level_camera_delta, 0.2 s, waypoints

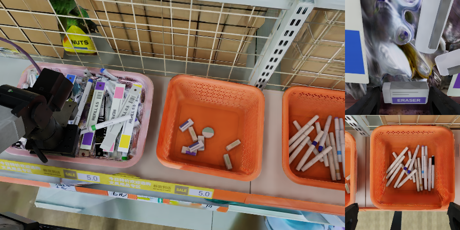R 365 505 172, 5 89 46, 99 1 -12, 90. L -261 711 198, -1 100 -3, 100 1 -9, 48. Camera 803, 0 93 37, 100 0 0

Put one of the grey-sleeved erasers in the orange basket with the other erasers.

L501498502500500500490
